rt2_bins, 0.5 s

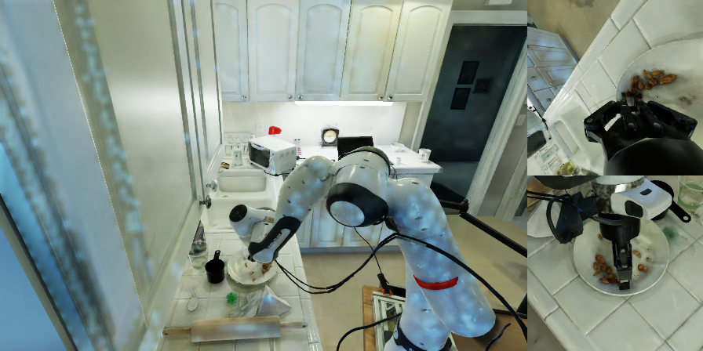R 538 -256 26, -12 -47 -88, 28 83 -48, 16. Camera 286 568 792, 27 -87 -41, -96 -29 0

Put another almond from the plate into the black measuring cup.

0 128 128 128 128 128 128 254
